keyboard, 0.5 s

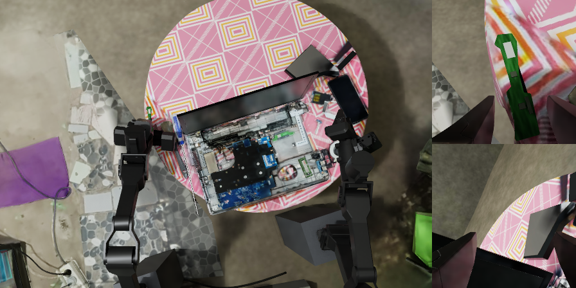R 353 1291 222, 0 31 95, 54 80 -26, 54. L -218 1496 227, 7 74 67, 99 0 -11, 36. Camera 1511, 0 99 11, 100 0 0

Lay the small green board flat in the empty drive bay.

L> a1 x27
